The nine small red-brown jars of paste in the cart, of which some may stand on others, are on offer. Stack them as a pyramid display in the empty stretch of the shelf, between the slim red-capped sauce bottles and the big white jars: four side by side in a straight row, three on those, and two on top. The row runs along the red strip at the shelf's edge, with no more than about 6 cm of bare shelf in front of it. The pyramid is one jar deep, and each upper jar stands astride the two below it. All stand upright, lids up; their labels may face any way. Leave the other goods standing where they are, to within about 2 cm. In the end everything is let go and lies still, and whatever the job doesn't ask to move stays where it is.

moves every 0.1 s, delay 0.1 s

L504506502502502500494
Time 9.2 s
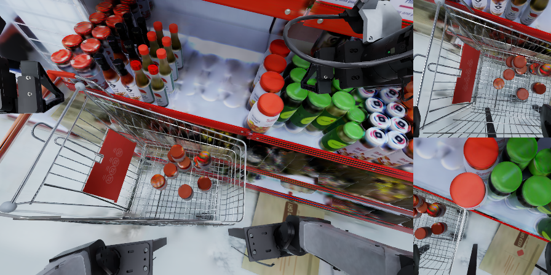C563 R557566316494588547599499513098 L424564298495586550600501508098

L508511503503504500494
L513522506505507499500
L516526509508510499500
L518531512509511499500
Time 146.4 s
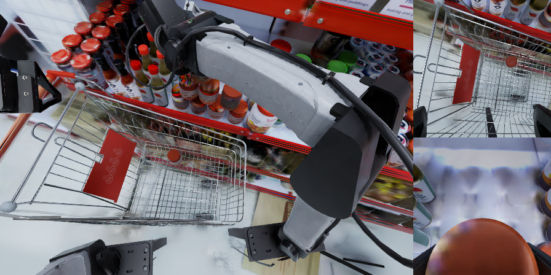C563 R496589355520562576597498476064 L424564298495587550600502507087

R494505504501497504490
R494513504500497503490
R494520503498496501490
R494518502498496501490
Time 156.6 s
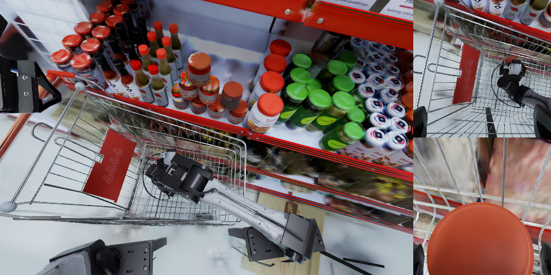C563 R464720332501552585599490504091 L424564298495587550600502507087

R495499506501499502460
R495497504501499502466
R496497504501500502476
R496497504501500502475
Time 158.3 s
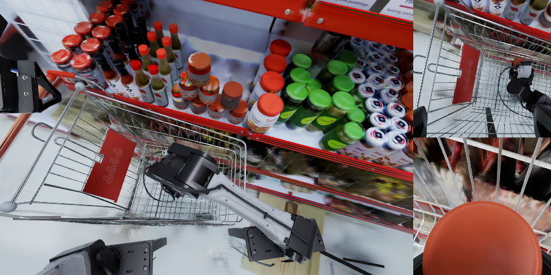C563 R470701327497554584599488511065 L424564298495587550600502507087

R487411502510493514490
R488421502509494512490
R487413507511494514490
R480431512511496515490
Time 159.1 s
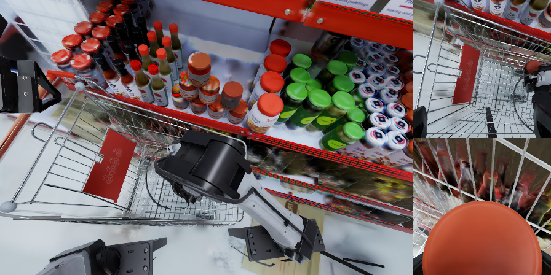C563 R478671321484554583596490525065 L424564298495587550600502507087

R495410511510490514490
R497425506509492511490
R499420509510491511490
R502419507508489509490
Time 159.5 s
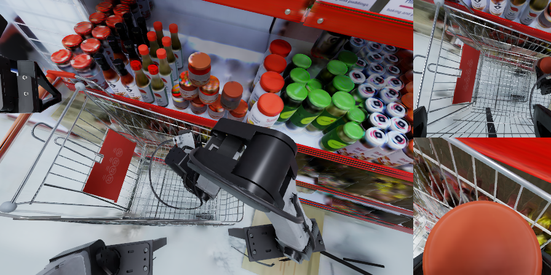C563 R481654321476551582595494531065 L424564298495587550600502507087

R511411504508486507490
R505424508508490508490
R502423508509489508490
R504426505508487506490
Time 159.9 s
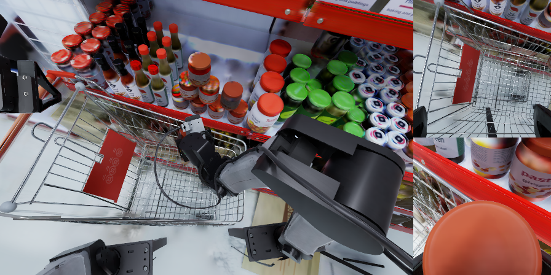C563 R487635323468549581592496539065 L424564298495587550600502507087

R511416504508485505490
R505427507509489507490
R504425509510488507490
R503425510509486505490
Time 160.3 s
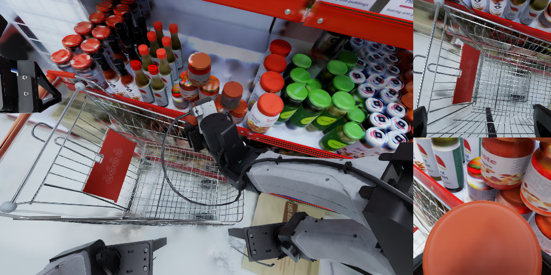C563 R493618324460547579588497547065 L424564298495587550600502507087

R508411513510483505490
R504415515513487508490
R505410514514485507490
R511420519510482504490
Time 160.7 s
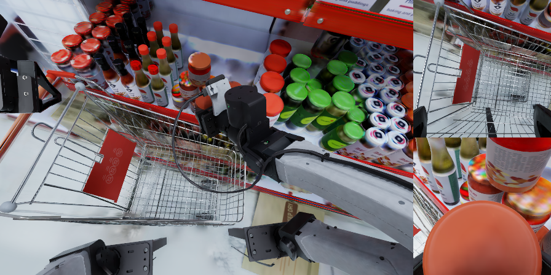C563 R499604328454546575584497554065 L424564298495587550600502507087

R519418527507478501490
R514426523510483503490
R504439518510483503490
R494461509507482502490
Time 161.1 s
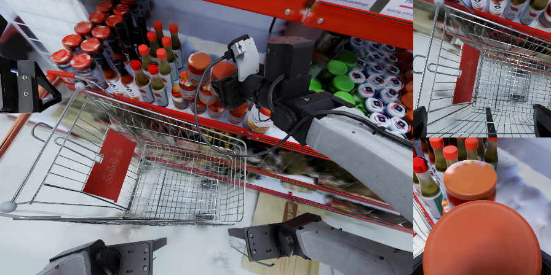C563 R509588338448547571579496561065 L424564298495587550600502507087

R496467512505483502490
R499463512509489504490
R497458513512491505490
R494458512513491505490
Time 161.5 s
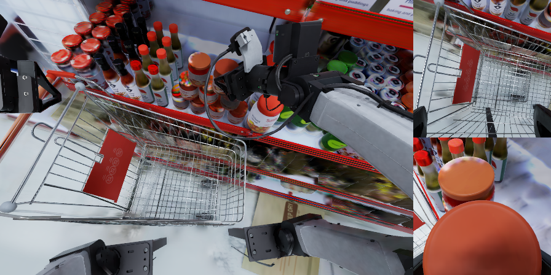C563 R511589341442552562573500568065 L424564298495587550600502507087

R493459515513491505490
R495460515513492505490
R496460513513493505490
R494462511513493505490
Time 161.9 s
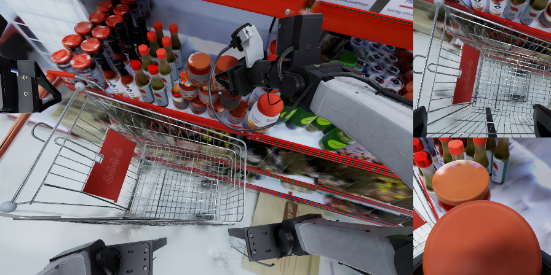C563 R512589344439553559570501571065 L424564298495587550600502507087

R492463510514494505490
R492465510514494505490
R492465510514495505490
R492463510515495505490
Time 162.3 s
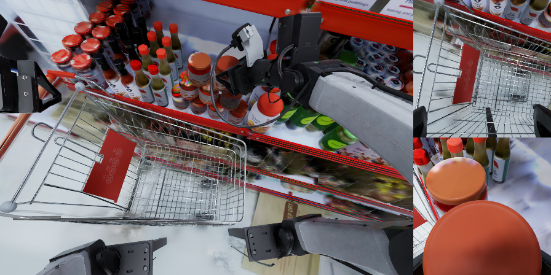C563 R512590345439554558569501572065 L424564298495587550600502507087

R492460510516496505490
R492458509516496505490
R492458509516496505490
R493458509516496505490
R493458509516496505490
R492458509516496505490
R492458508516496505490
R493458509516496505490
R493458509516496506490
R493458509516496506490
R492458508515496506490
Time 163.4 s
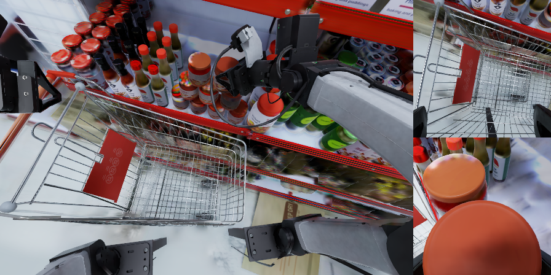C563 R512591346438554557569501573065 L424564298495587550600502507087

R492459508515496505490
R492459508515496505490
R492459508515496505490
R492459508515496505490
R492459508515496505490
R493461507514496505490
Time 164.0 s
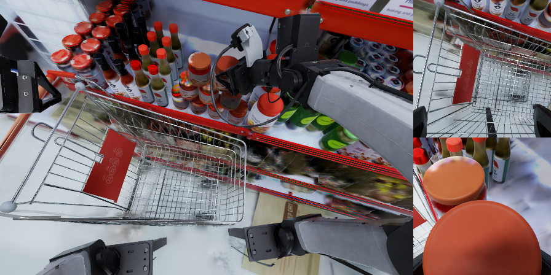C563 R512590346438553558568501573065 L424564298495587550600502507087

R494466506513497504490
R496475503510498503490
R498481501507499502490
R499483501506499502490
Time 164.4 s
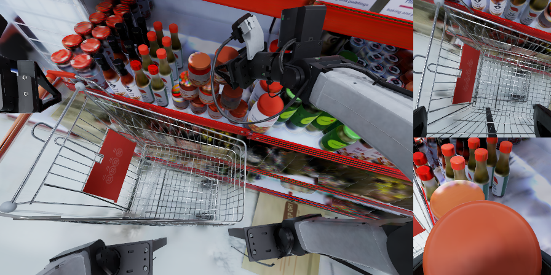C563 R510586348435548559567498574065 L424564298495587550600502507087

R499483501506499502490
R499483501506500502490
R500484501506500501490
R500484501506500501490
